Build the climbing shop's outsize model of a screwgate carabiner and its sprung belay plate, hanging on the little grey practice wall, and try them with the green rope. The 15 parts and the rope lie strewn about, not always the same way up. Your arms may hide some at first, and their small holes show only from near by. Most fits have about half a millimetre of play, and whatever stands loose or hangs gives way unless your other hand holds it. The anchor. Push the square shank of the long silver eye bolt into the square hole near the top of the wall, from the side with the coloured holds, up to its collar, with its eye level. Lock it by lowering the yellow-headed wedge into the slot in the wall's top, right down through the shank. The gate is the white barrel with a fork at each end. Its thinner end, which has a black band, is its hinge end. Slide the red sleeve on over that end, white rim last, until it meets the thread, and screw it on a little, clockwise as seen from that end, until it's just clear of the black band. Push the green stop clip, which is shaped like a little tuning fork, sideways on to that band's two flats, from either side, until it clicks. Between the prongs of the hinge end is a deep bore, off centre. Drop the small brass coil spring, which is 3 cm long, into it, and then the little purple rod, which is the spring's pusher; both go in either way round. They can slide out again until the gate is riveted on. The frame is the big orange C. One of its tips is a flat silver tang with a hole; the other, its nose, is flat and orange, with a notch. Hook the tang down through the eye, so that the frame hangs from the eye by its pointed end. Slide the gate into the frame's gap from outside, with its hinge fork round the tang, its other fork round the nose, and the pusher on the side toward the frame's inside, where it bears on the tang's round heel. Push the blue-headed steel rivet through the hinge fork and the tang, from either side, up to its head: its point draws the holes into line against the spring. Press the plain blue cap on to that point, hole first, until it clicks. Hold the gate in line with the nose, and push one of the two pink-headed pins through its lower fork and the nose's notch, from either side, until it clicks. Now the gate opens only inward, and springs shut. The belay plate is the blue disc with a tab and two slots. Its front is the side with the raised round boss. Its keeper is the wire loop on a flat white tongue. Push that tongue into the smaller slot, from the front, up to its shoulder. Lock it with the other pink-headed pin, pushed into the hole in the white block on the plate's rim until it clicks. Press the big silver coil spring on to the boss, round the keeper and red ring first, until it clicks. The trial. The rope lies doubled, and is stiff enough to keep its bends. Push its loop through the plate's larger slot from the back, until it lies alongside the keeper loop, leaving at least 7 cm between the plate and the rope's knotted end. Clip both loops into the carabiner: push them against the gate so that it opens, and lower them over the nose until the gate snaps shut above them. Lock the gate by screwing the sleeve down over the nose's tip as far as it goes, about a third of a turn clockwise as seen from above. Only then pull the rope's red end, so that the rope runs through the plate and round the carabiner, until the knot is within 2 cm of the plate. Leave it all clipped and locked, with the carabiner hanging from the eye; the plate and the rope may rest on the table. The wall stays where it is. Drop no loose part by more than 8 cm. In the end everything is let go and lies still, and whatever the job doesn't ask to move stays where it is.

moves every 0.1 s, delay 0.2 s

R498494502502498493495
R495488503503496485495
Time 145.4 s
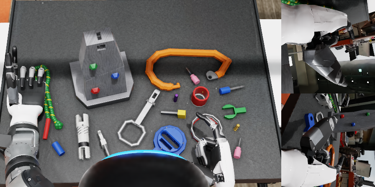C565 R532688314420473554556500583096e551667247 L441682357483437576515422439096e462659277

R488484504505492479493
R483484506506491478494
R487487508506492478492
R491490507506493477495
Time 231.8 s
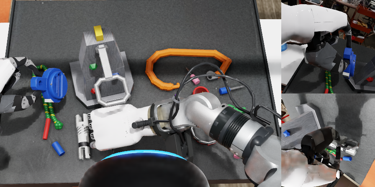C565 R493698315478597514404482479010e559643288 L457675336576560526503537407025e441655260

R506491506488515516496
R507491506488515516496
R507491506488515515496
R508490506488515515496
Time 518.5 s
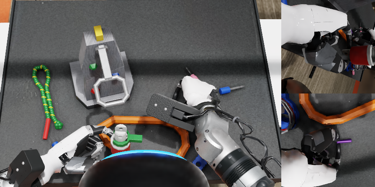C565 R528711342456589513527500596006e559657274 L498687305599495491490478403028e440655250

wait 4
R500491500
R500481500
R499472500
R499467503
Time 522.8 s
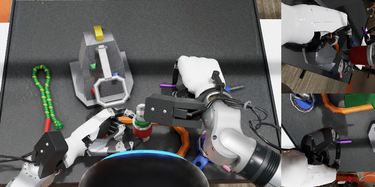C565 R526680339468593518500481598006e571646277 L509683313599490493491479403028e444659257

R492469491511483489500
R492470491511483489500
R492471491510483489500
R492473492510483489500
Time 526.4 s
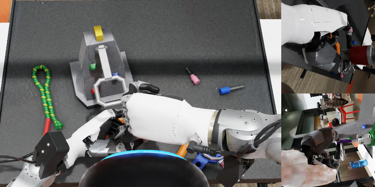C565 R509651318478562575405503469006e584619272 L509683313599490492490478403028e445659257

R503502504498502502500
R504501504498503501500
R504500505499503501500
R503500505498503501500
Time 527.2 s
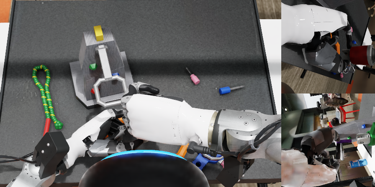C565 R509651318477562575405503468006e584620272 L509683313599490492490478403028e445659257

R504500505498503501500
R504500505498503501500
R504500505498503501500
R503500504498503501500
R503500504498503501500
R503500504498503501500
R503500503498502502500
R502500503498502502500
R502500503499502502500
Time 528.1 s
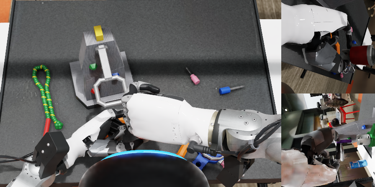C565 R510651318478563575405503469006e584619272 L509683313599490492490478403028e445659257

R502499504499502501500
R502499504
R502500503
R502500503
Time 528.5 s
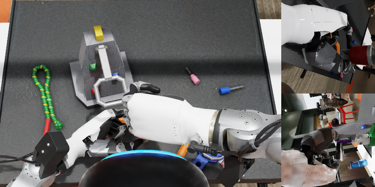C565 R510651318477563575405503469006e584620271 L509683313599490492490478403028e445659257

R502500503
R502500503
R502500503 L500497498499500497490
R501500503 L500494496498499495490
R501500502 L500492497498499495490
L500490500499499497490
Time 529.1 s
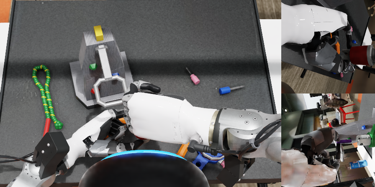C565 R510651318478563575405503469006e584619271 L509683312599488492490477403028e445659256

L500492501
L499496501
R501500501 L499497501
R501500502 L499499501
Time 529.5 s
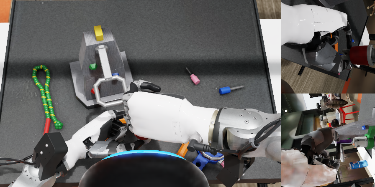C565 R510651318478563575405503470006e584620272 L509681312599486493490477403028e444659256

R501500502
L499499501
L499498501
L499499501
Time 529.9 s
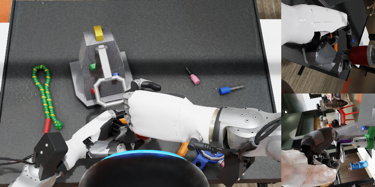C565 R510651319478563574405502470006e584620272 L509681312599486493490477403028e444659256

L499499501
L499498501
L499498501
L499498501
L499498501
L499498501
L499499500
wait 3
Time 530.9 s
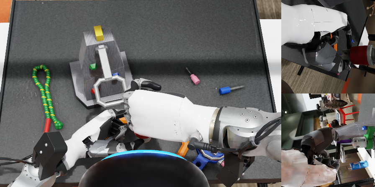C565 R510651319478563574404502471006e584620272 L509681312599486493490477403028e444659256

hold
L499499501
L499499503
L500499502
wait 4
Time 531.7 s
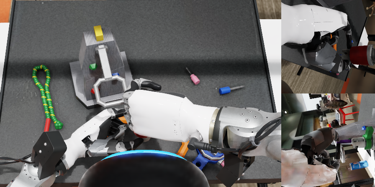C565 R510651319478563574404502471006e584620272 L509680312599485493490477403028e444658256

L500500500498500501490
hold
L500498500
L501497500
L501497500
L501497501
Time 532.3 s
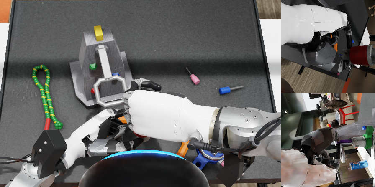C565 R510651319478563574404502471006e584620272 L509680313599486494490475404028e443658256

L500497501
L500497501
L500496500
L500495501
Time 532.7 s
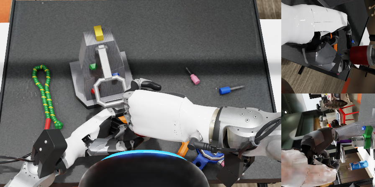C565 R510651319478563574404502471006e584620272 L509680313599486494490475404028e443658256

L500495501
L500495501
L499495501
L499494501
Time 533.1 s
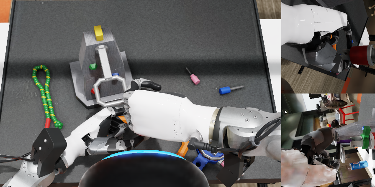C565 R510651319478563574404502471006e584620272 L509679313599486494490475404028e443657256

L500494502
L500492502
L500491502
L499493502
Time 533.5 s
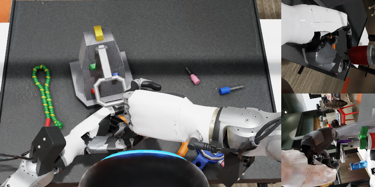C565 R510651319478563574404502471006e584620272 L509677313599486494490475404028e442657256

L500495501
L500497501
L500498501
L500498501
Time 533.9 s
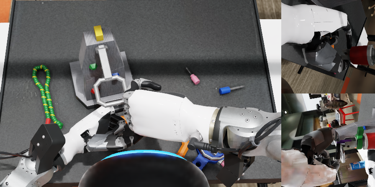C565 R510651319478563574404502471006e584620272 L509676314599486494490475404028e441656256

hold
hold
hold
hold
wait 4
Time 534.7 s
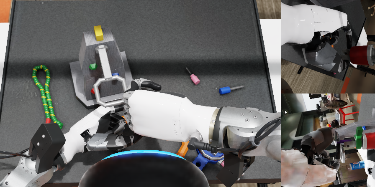C565 R510651319478563574404502471006e584620272 L509676314599486494490475404028e441656256

hold
L499500500
L499499500
L499498500
L499498500
hold
L500499500
L500499500
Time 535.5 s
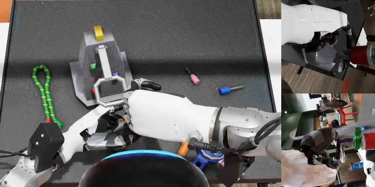C565 R510651319478563574404502471006e584620272 L508675314599486494490475404028e441655256

L500498501
hold
hold
hold
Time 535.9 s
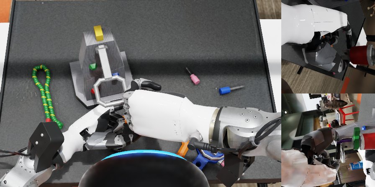C565 R510651319478563574404502471006e584620272 L508674314599486494490475404028e441655257

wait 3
L499499500
L499499501
R500500500500500500514
R500500500500500500514
R501500500500500500508
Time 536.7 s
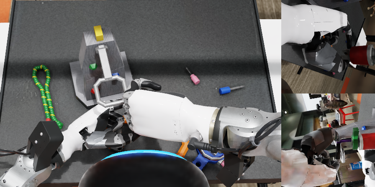C565 R510651319478563574404502471006e584620272 L508674314599486493490475404028e440655257

hold
hold
hold
hold
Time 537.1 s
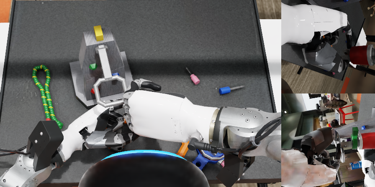C565 R510651319478563574405502470009e584620272 L508674314599486494490475404028e440655257

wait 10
L500508497
L500516494
L496516479501498501490
L491512466502495502490
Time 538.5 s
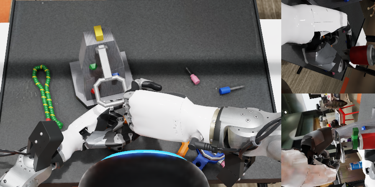C565 R510651319478563574404502470009e584619271 L508675314599485495491475404028e440655255

L493503469503496502490
L492495471505494501490
L487496469506491502490
L485498467505491502490
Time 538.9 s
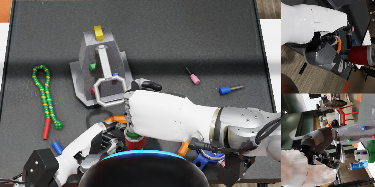C565 R510651319478563574404502470009e584619271 L505679305599487502498476403028e439654245

L482496473507488502490
L477496476507485503490
L473498484507483504490
L473498494508483504490
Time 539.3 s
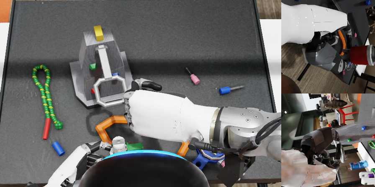C565 R510651319478563574404502470009e584619271 L498680296598490516513479403028e438651236

L472500510507483504490
L472504519505483504490
L480504516503488503490
L484505519502490503490
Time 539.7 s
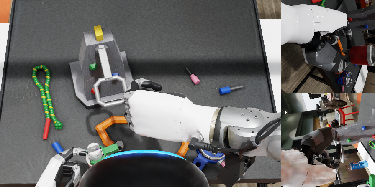C565 R510651319478563574404502470009e584619271 L486679298592492539538490408028e439649229

L486506522501491503490
L485507525500491503490
L489508515498494502490
L492508512498496501490e505506502
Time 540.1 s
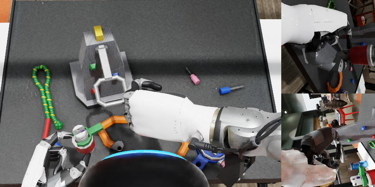C565 R510651319478563574404502470009e584619271 L480679307587492549549496413028e441652231

L495507512498497501490e505507502
L495506513499497501490
L496506510498498502490
L497506507498498501490
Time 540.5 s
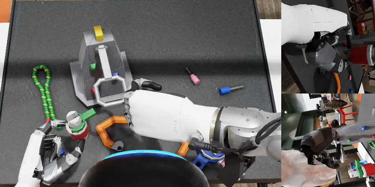C565 R510651319478563574404502470009e584619271 L478679313584492553553497415028e442654233

L497506505
L497505505499498501490
L498506505
L498506505
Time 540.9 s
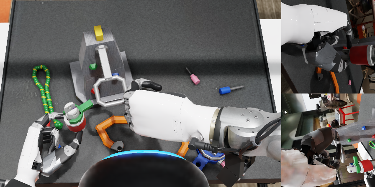C565 R510651319478563574404502470009e584619271 L476679316583492555555497417028e442656235

L499506503498499501490
L499505500
L501505498
L501503497
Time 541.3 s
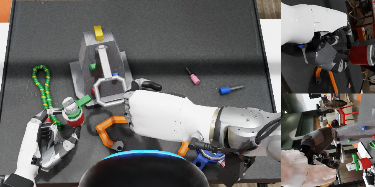C565 R510651319478563574404502470009e584619271 L476680318582493557556497418028e443656236

L502503497
L502503497
L502503497
L502503497
L502503497
L502503497
L502503497
L502503497
L502502497
L502502498
L501501498
hold
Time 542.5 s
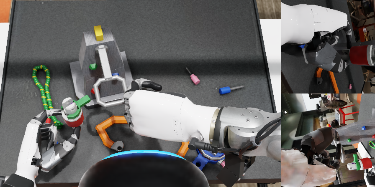C565 R510651319478563574404502470009e584619271 L476681318582493557557496418028e443656236

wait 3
R514500495500500500509
R528500491500500500509
R533496500498505502509
R524490509496507505506
R518492518491512508505
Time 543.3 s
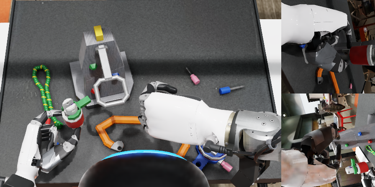C565 R519652317482565574404503474016e586615265 L476681318582494557557496418028e443656236

R519497521487517507500
R515502520485518507505
R515506518484519507500
R514509516484519507505
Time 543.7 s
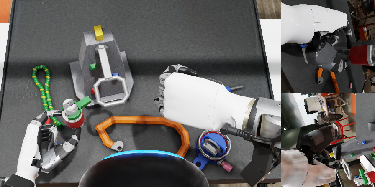C565 R525650324488571569401493490019e586613263 L476681317582494557556496418028e443656236

R513509515485518507500
R510509514485518507505
R509510513485518506500
R508510512485518507500
